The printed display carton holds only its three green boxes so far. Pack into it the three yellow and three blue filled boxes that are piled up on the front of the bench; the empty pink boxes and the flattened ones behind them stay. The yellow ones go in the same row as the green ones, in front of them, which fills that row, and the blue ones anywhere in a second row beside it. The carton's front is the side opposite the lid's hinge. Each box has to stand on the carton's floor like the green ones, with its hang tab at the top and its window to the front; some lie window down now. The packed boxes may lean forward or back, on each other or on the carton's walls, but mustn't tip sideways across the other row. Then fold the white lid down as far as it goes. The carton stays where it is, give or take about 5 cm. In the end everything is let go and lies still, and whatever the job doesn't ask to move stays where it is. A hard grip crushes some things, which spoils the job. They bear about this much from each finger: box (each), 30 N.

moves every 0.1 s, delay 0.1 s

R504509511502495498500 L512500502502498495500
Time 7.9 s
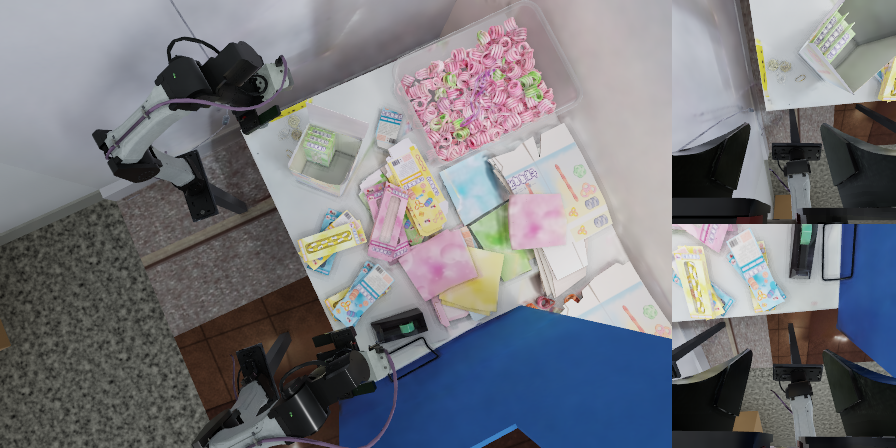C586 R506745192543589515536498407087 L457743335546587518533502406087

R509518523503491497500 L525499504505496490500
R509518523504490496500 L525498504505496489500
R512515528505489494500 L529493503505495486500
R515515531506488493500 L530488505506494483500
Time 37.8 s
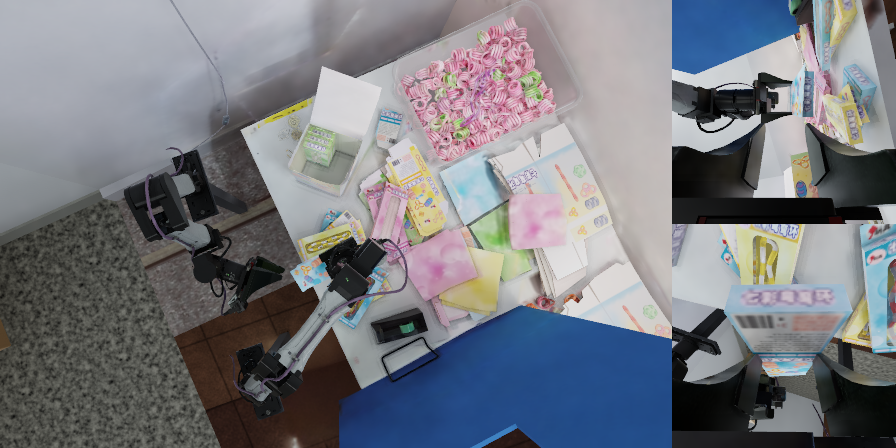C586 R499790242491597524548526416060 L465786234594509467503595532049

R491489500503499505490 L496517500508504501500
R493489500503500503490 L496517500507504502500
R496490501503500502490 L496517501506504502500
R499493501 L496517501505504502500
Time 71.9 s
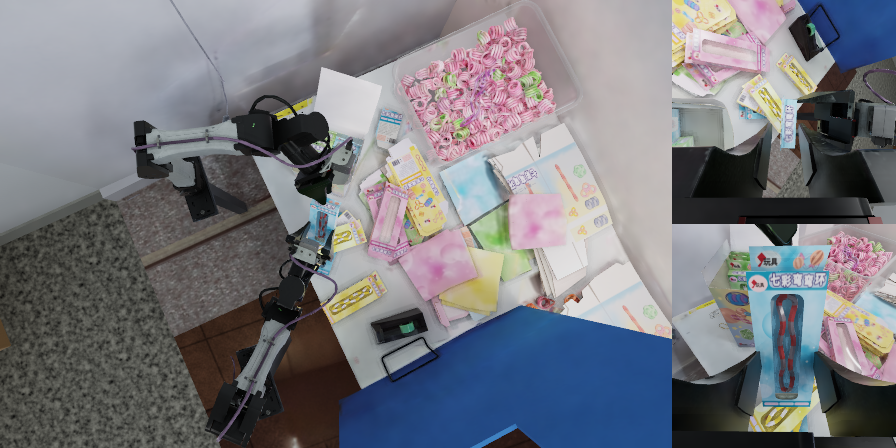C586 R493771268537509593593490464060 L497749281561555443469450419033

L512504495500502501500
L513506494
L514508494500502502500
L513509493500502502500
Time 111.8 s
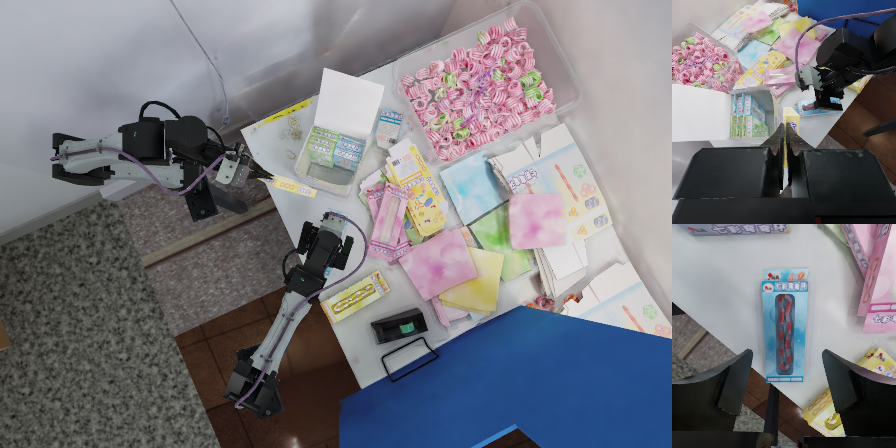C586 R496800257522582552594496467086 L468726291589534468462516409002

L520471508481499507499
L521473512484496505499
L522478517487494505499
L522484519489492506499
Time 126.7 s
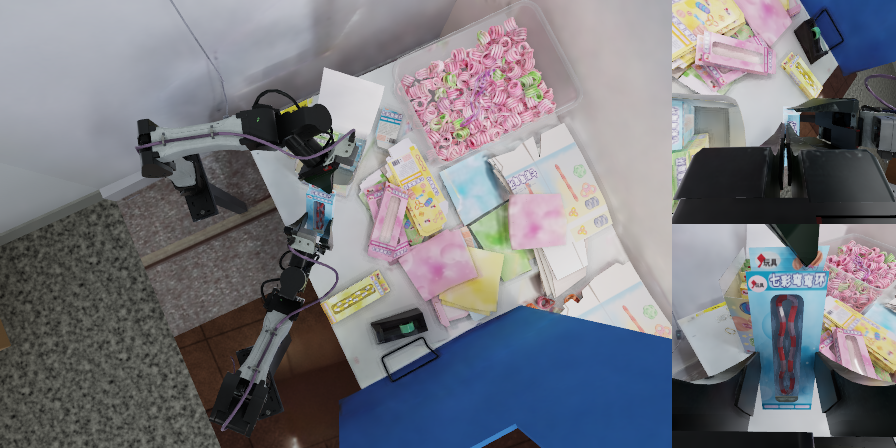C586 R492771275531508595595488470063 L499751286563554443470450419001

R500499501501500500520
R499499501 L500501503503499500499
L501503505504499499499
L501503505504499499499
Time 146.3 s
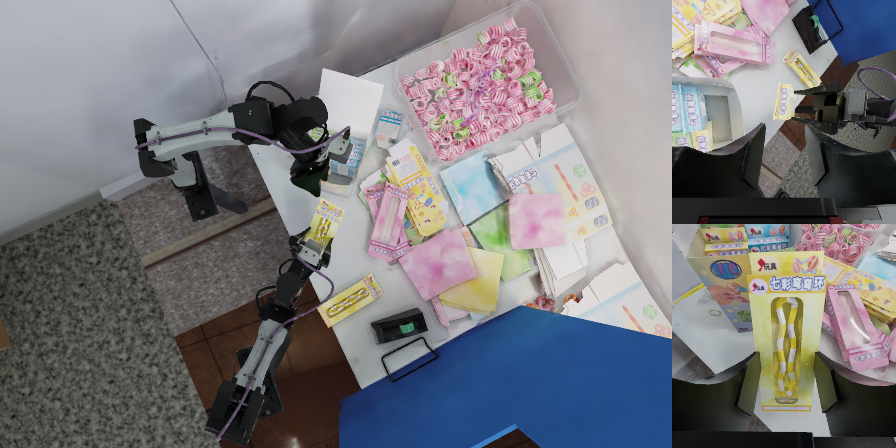C586 R493781264545521587589497454060 L494747287559558443469451419049

R499462514514497494490
R499463514513497494490
R499465513512497494490
R499470511511497495490
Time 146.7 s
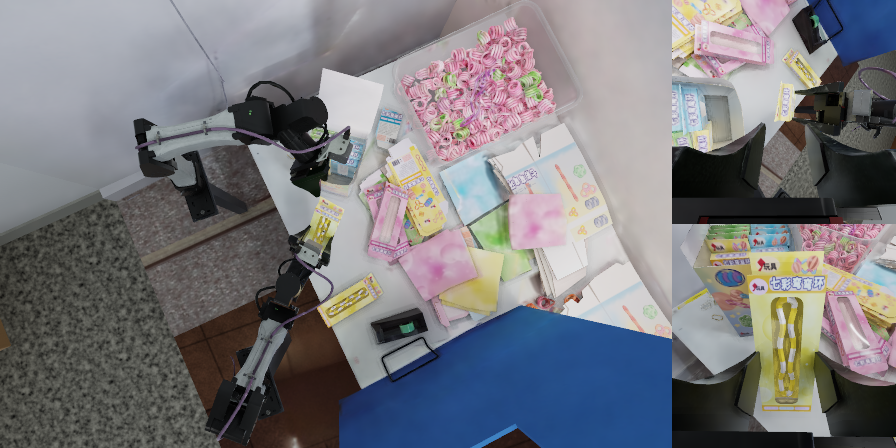C586 R493778266545517588589497455061 L494747287559558443469451419049

R500479507508498496490
R500488504505499498490
R500494502
R501497501
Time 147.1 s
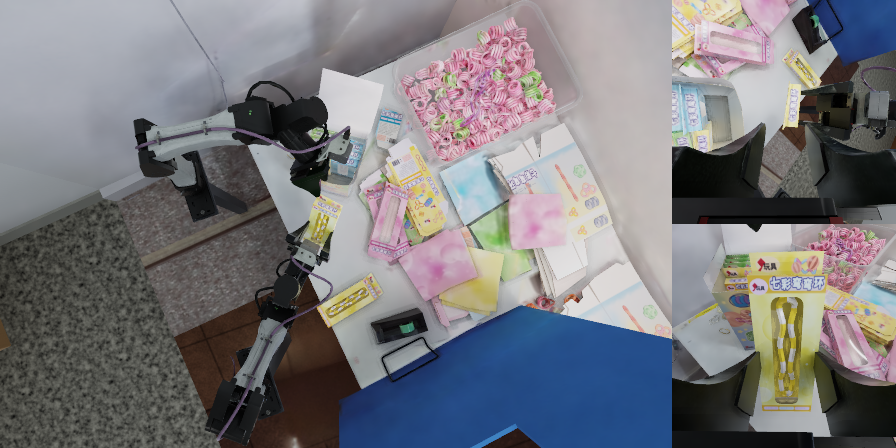C586 R493772268543508590590497457061 L494747287559558443469451419049

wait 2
R500502499
R501502499
R500502499
R500502499
R500502499
R500502499
R500502499
R500502499 L508501492500502500489
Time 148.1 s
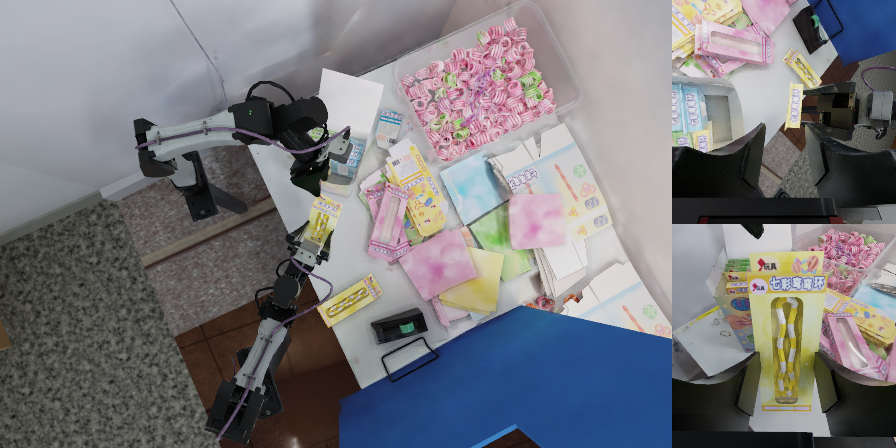C586 R493772268543507590590497457061 L494747288559558443469451418049

R500502499 L516503484500505500489
R500502499 L514503485500505500492
R501502499 L513507484500505501494
R500502499 L511506487500504500494
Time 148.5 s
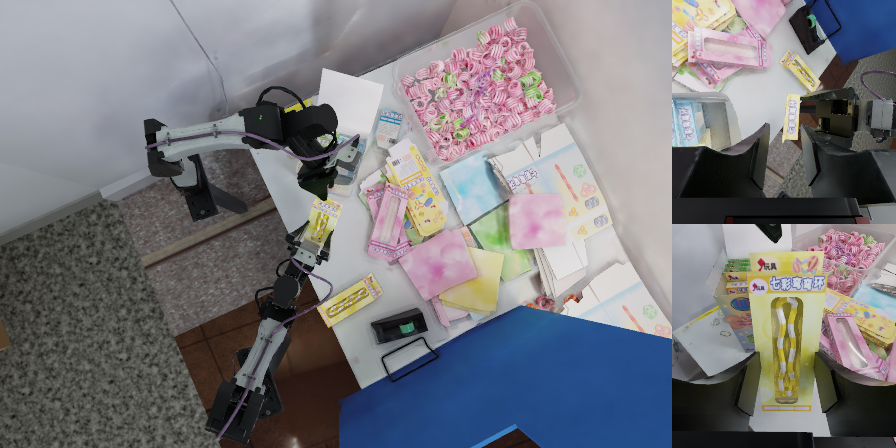C586 R493772268543507590590497457061 L498748284556558441466451420037

R500502499 L512505486500504499500
R500502499 L511505487500504500500
R500502499 L509503491
R500502499 L507502494
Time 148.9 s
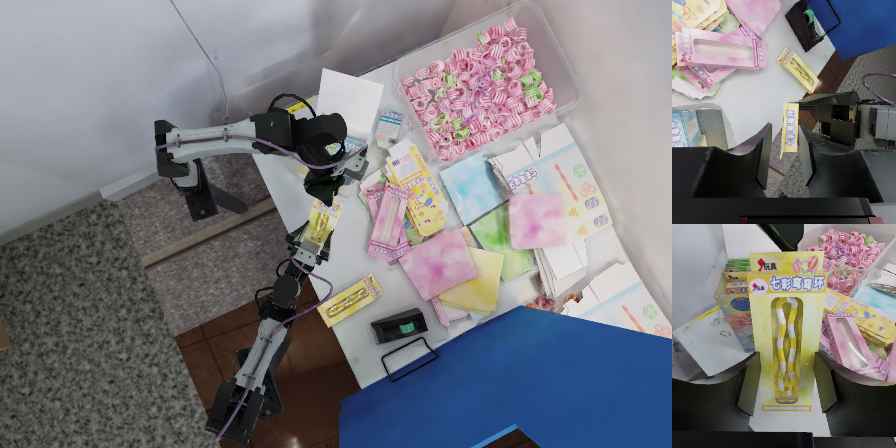C586 R493772268543507590590497457061 L501750280553559439464450421032

L504504494500501500500
R500502499 L504506493500502501500
L505508493
R500502499 L505509493499502502500
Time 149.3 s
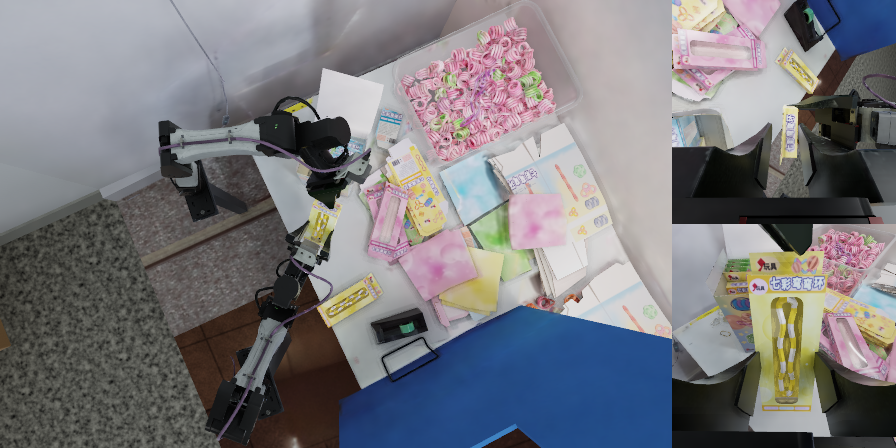C586 R493772268543507590590497457061 L502752279551560438464450422032

L503506494
L503503495499501500485
L502501496499501500485
L502500496499501499491
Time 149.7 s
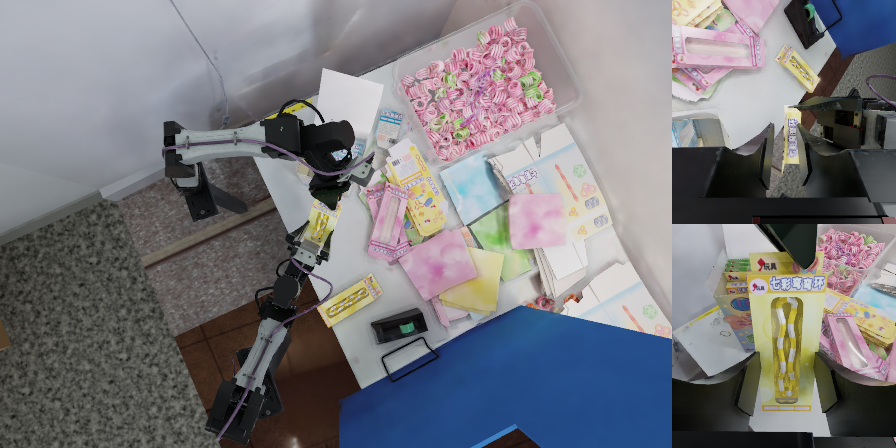C586 R493772268543507590590497457061 L502754278549561438464449422022

L502500497
L501500497
L502500497
L502500497500501499490
L501500498500501499490
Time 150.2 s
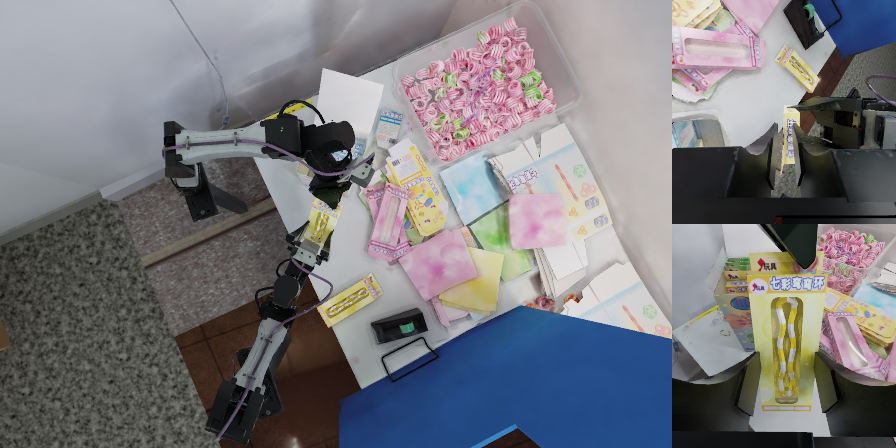C586 R493772268543508590590497457061 L502754278549560437463449422016

L501500499500500500494
hold
hold
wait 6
L500500500500500500493
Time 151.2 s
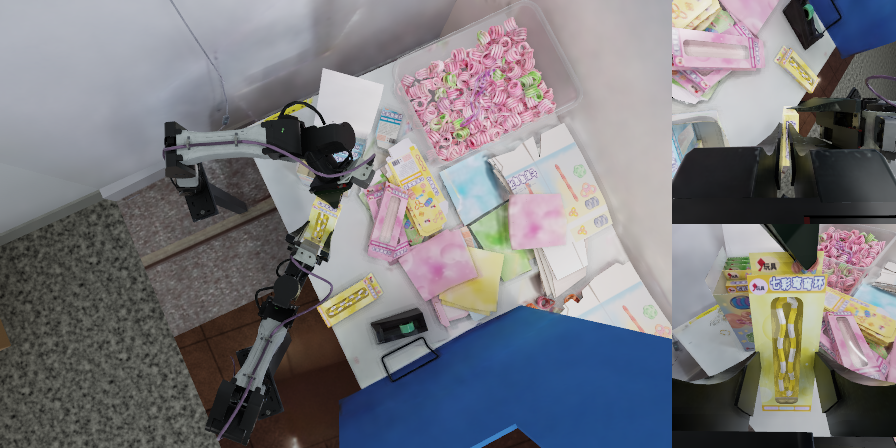C586 R493772268543508590590497457061 L503754277549560437463449422006

L500500500500500500493
hold
hold
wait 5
R500499500500500500527
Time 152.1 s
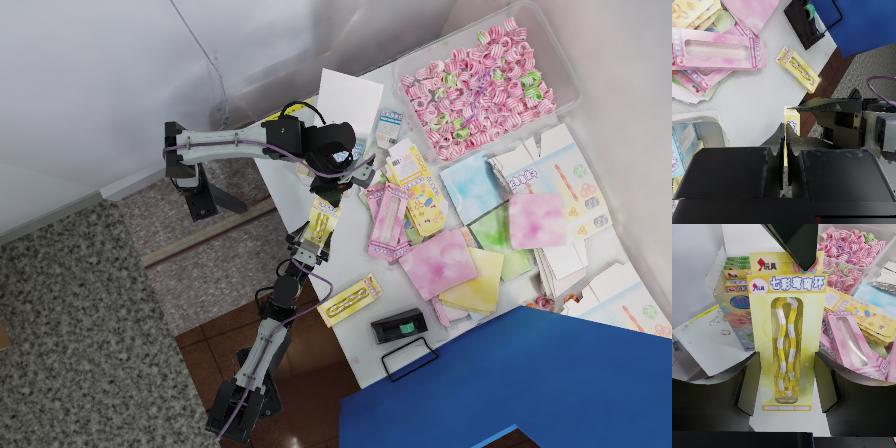C586 R493772268543508590590497457061 L503754277550561438463450422002

R500499500500500500527
R500499500500500500520
hold
hold
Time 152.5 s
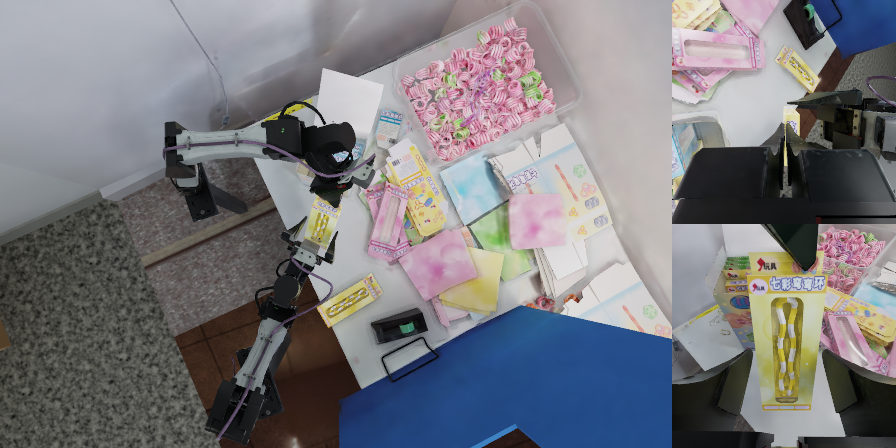C586 R493772268543508590590497457086 L503754277549560437463449422001

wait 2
R496502486499502500500
R492505472497503501500
R490504468497503501500
R488496466499504502500
R486494465500505504500
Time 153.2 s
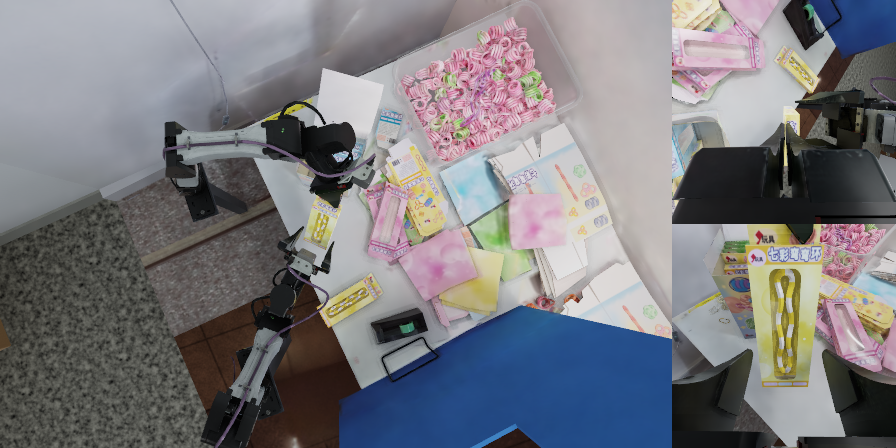C586 R490774261544511589590496456086 L503754277549560437463449422002

R487498469499505505500
R499498471497509507500 L492490509503496499499
R509500472494513510500 L485480518506491498499
R512504475493513510500 L483477521507490497499
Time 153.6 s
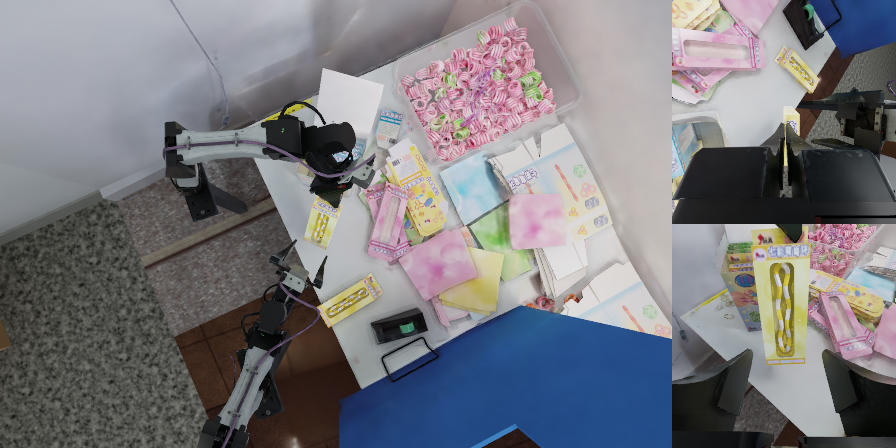C586 R486772252547513587588500453086 L503754277549561438463450422002

R516507473492513510500 L477465524508488494499
R519508472492513510500 L476457528509487492499
R521506470492514510500 L476456531509486491499
R521504469493512511500 L477457533508486491499
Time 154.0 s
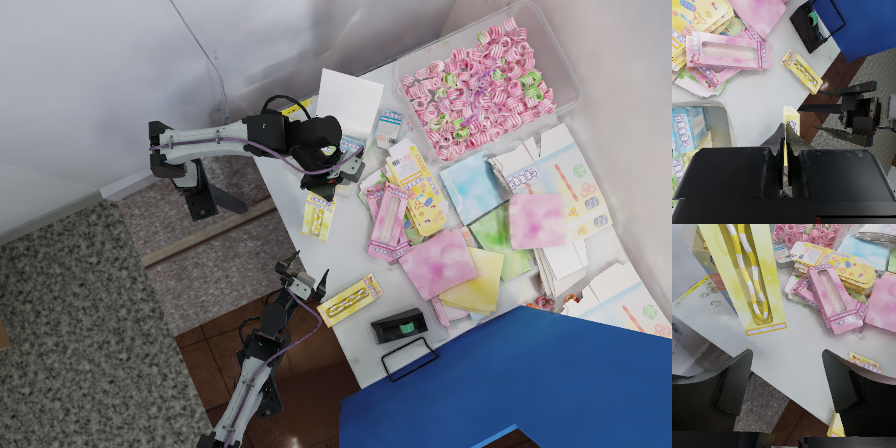C586 R488776244553526581583503445086 L499745281557560444465456417002

R519505470493510512500 L476459534508486492499
R518507472493508512500 L477462534507486493499
R516509473493507512500 L477462535509486491499
R517510473493506512500 L475463535510487490499
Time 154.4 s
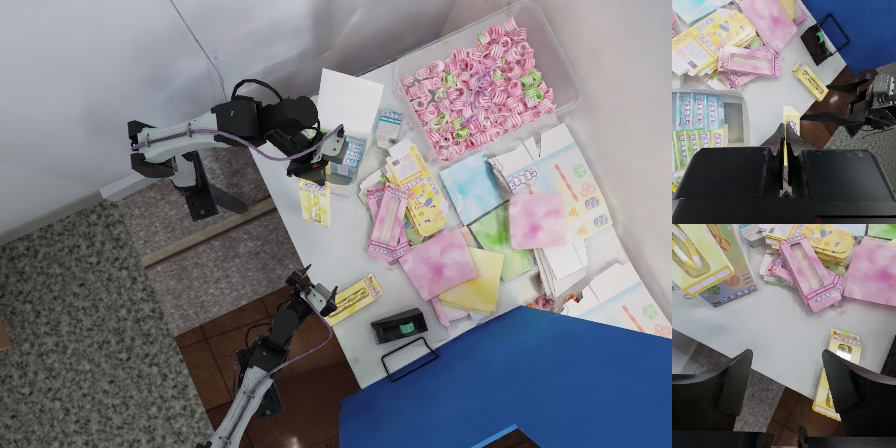C586 R495780233559538571576506435086 L495733289568557454470464412002

R517508473493507511500 L476463535511488490499
R519511473492506511500 L477461536512488488499
R519514474490506511500 L478462537513487488499
R518515477490505510500 L478468534512487489499
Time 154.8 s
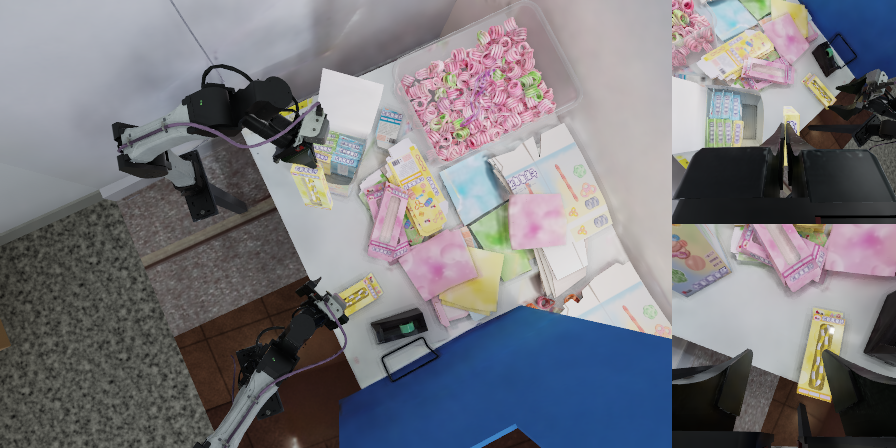C586 R501785224560551562569507428086 L491723297577552464475472407002

R517519477488506512500 L483467534514487487499
R516521477488506513500 L487469534516487485499
R514517481490505511500 L491472530515488486499
R512515484490506510500 L494475525516489485499
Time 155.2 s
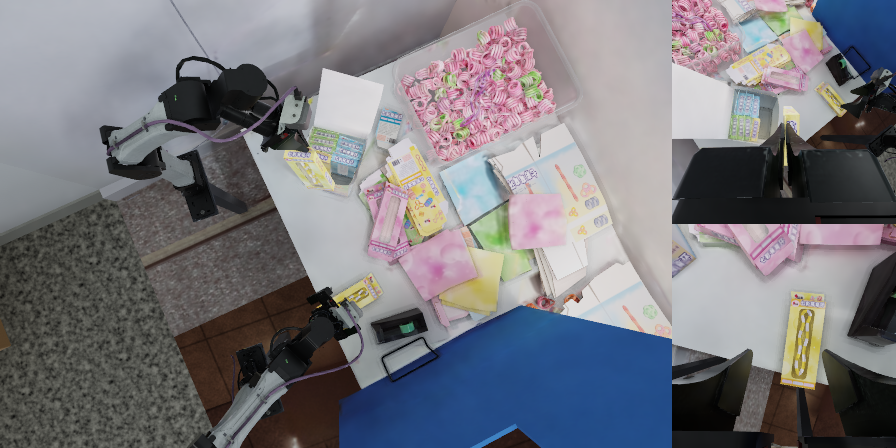C586 R507790216559563550561507421086 L487715304585547475481482403002

R510514487490507510500 L497482520517490487499
R510513487491508509500 L498487518516490489499
R510511488492508508500 L500488516515491490499
R507510491494507506500 L502491513512493492499
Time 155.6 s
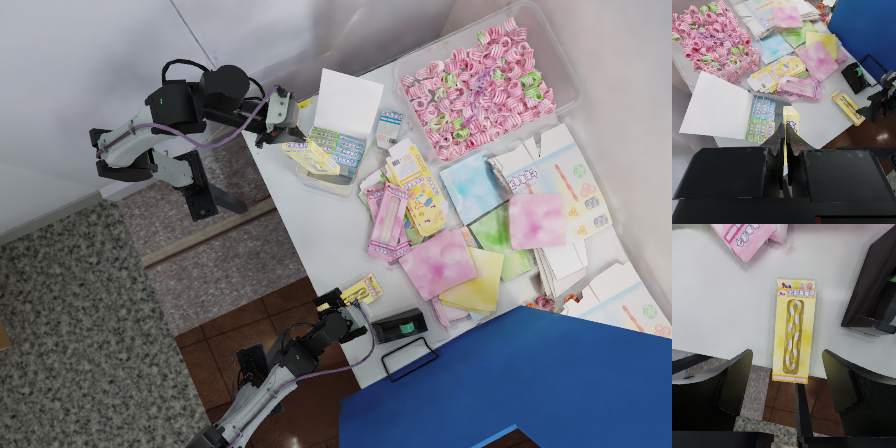C586 R509795213555572542557506418086 L486712307590542485486494401002

R507508496495505505500 L502494511509494494499
R506508499496504504500 L503497509507495495499
R506508500496504503500 L502498508507496496499
R505508501496503503500 L502499507506496496499
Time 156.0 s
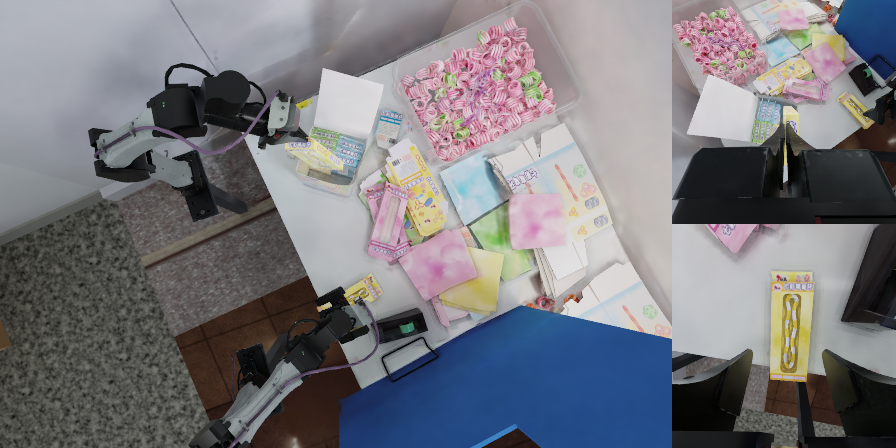C586 R509798212552576538555505416086 L487713307590541488487498401002

R506507501496503503500 L501497507506496495499
R506503501497503502500 L500496507506496495499
R505501500498503501500 L499493508506496495499
R505500499498503501500 L497489508506496494499
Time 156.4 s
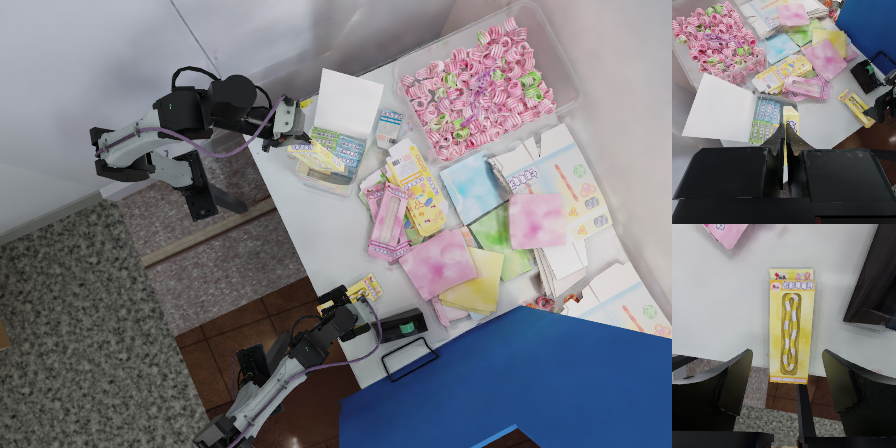C586 R510800213550578537554505416086 L488716307590543487487498401002

R505500498498503500500 L497489509506496494499
R504500499498503500500 L497489509505496494499
R504500499498503500500 L497489508505496494499
R504500499 L497491507505496495499
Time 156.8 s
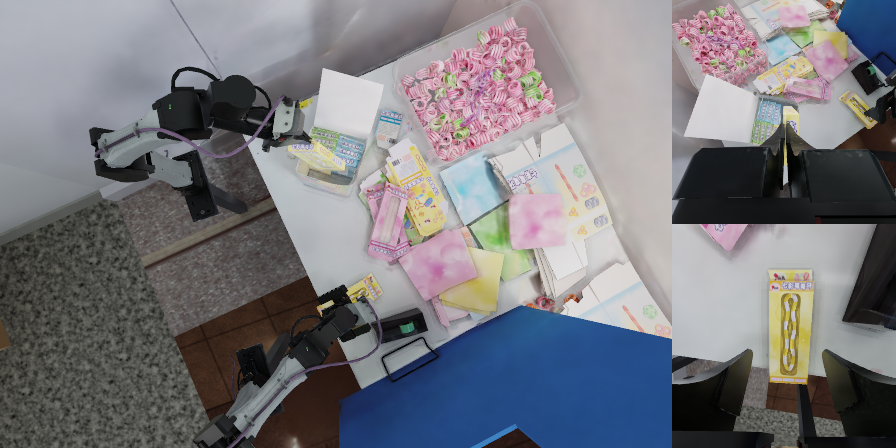C586 R510799213551578536553505415086 L488715307590542488487499401002

R502501499 L498494506503497497499
L501498504
L502502502
L502503501
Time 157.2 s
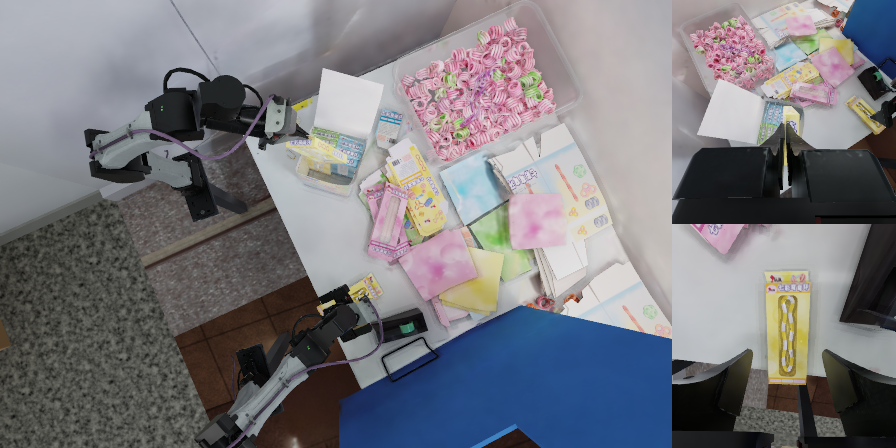C586 R511799212551579534551503414086 L487712309592537492490504401002

L502503500
L502503500
L502503500
L502503500
L502503500
L502503500
L501503500
hold
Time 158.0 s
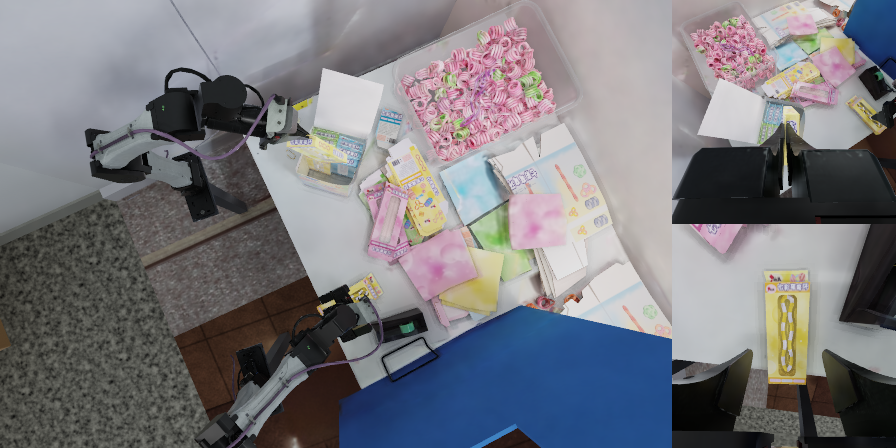C586 R511800212551579534551503414086 L488712309592538493491504401002

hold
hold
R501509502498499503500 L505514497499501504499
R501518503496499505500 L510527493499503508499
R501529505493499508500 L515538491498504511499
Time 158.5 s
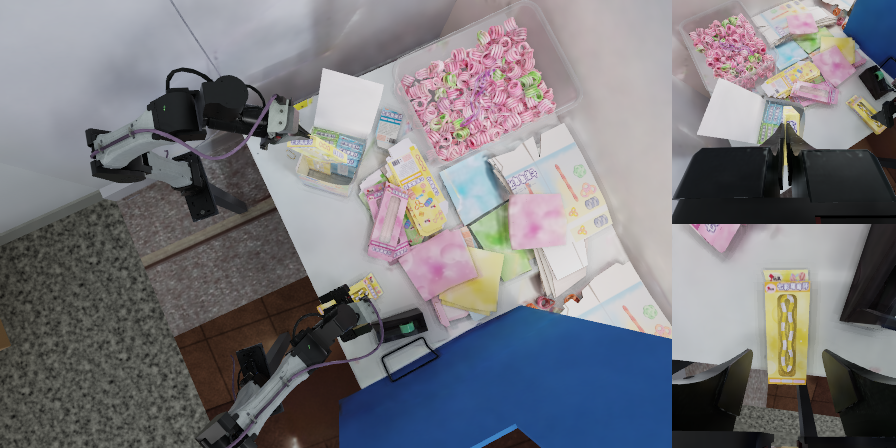C586 R511801212550580533551503414086 L488714309592539492490503401002

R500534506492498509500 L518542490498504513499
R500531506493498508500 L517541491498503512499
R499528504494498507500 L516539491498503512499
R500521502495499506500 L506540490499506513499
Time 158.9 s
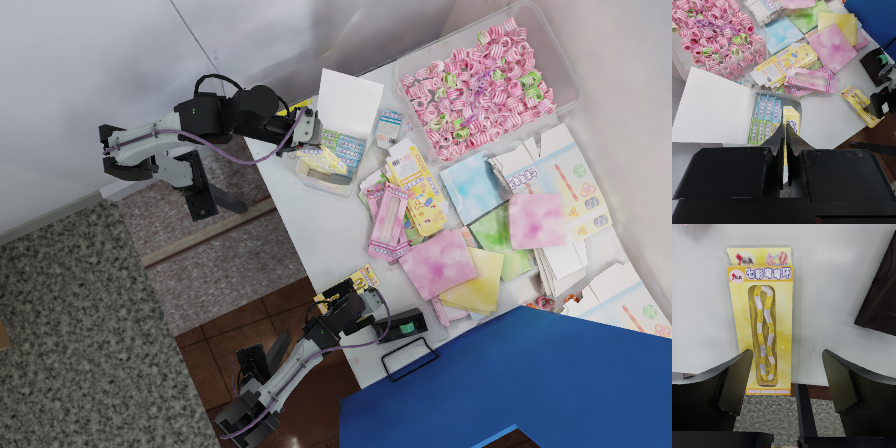C586 R511812213542587525551500414086 L494727306585551488487500401002

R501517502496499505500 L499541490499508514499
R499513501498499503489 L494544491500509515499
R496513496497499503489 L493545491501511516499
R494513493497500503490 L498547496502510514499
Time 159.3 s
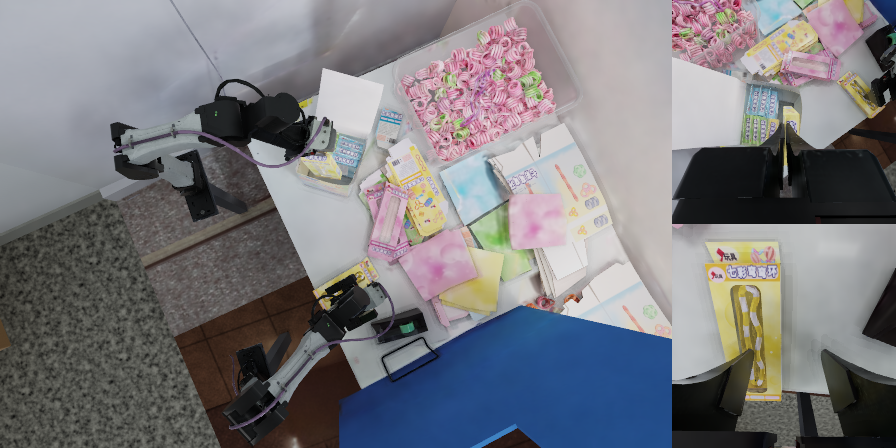C586 R513815215539589524552500414083 L495736305580559486484498401002

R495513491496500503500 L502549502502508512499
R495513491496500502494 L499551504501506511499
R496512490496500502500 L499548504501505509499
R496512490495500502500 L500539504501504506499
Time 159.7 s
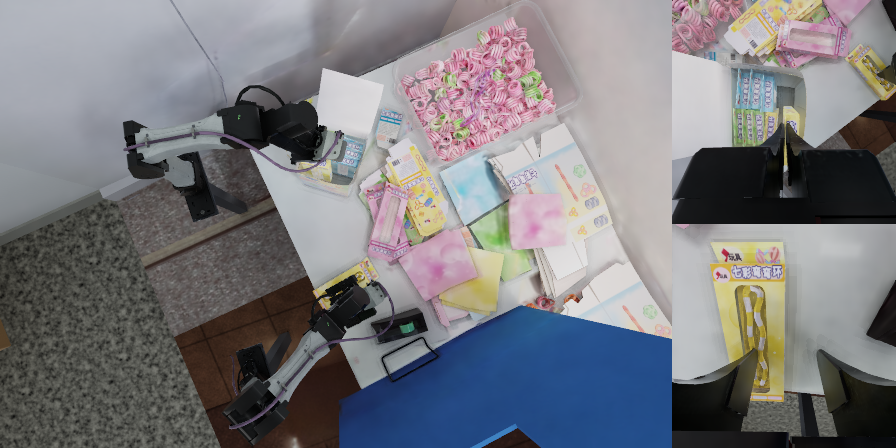C586 R512815216539589526552502415071 L495753305568571483477498403002

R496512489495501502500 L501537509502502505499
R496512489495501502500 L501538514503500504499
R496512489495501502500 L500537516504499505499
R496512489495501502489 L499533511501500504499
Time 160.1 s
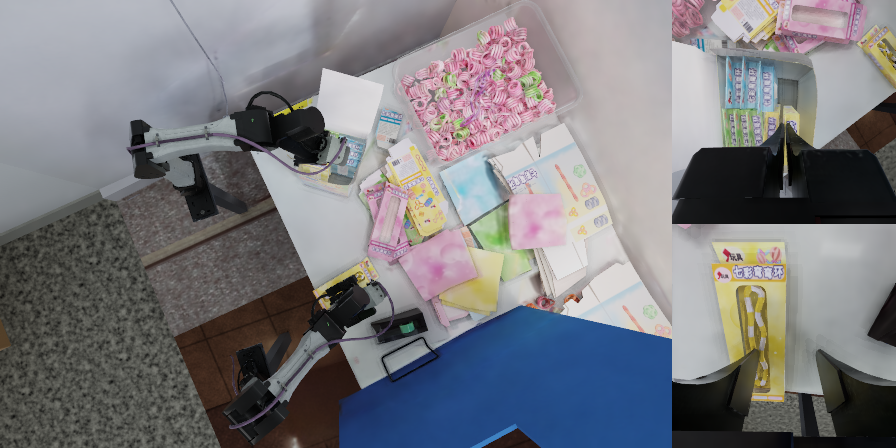C586 R512815216539589526552502415070 L495765307565574483476499403002

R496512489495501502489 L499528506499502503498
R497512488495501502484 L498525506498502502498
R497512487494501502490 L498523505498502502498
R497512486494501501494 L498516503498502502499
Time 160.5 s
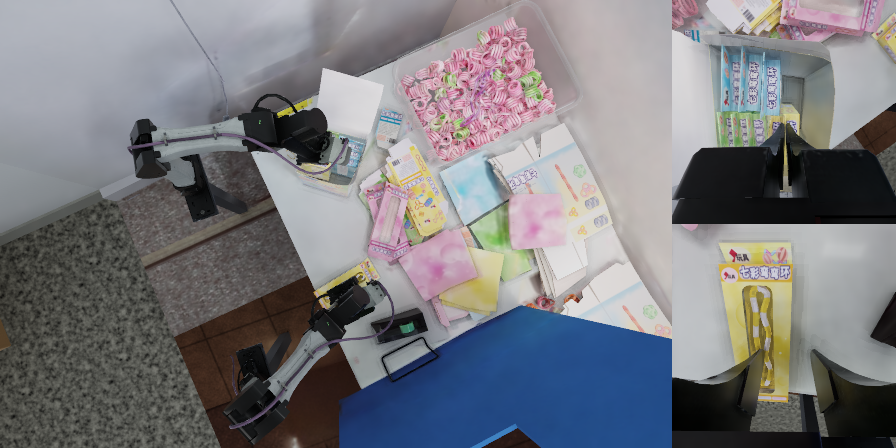C586 R512815217538588527553503415054 L496772309564575484476500403002

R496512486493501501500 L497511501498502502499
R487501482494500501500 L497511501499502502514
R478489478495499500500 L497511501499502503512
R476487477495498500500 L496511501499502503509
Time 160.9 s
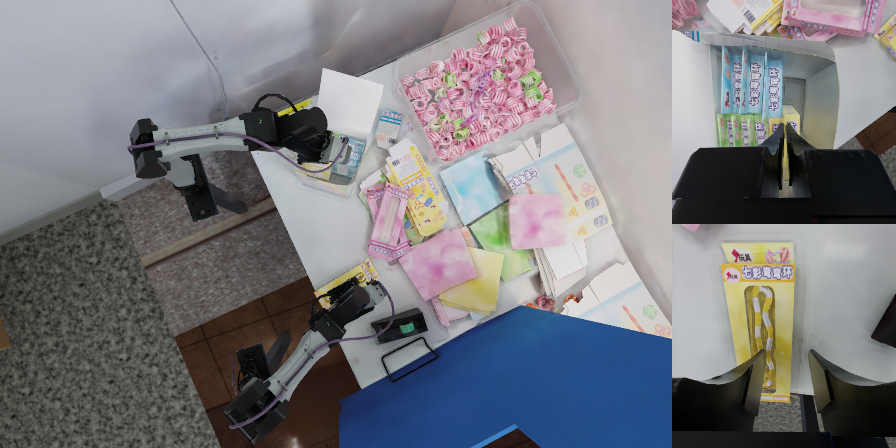C586 R512815217538588527553503415052 L496773310565574483476499403003

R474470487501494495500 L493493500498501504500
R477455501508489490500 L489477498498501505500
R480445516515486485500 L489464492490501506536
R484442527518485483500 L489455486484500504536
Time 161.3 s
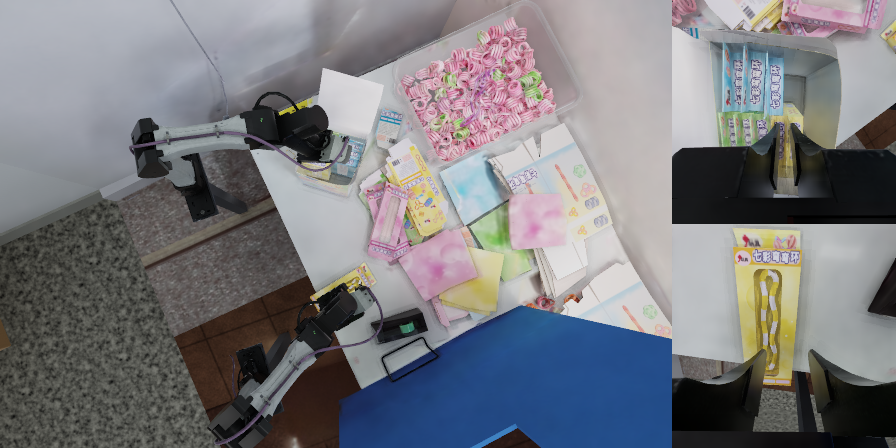C586 R505808214541587529557501418052 L496771310563576483475499403019

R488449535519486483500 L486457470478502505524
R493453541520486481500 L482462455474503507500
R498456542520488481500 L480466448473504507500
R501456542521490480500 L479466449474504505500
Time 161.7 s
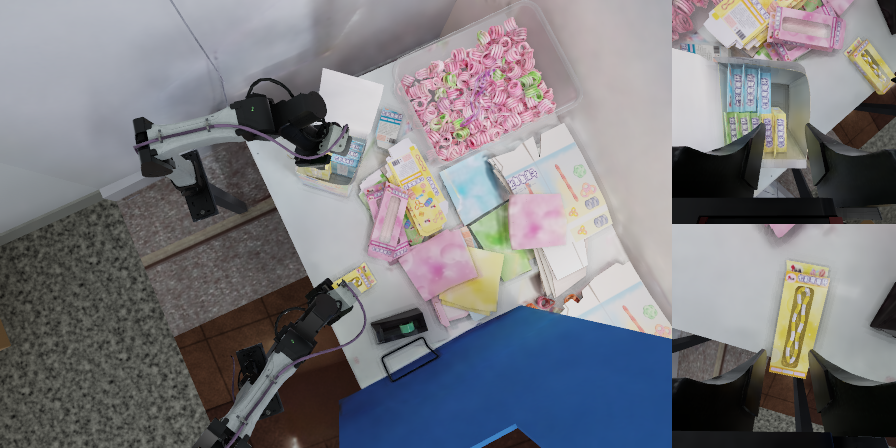C586 R500797222546576546568503426052 L496757306564571471473485405049

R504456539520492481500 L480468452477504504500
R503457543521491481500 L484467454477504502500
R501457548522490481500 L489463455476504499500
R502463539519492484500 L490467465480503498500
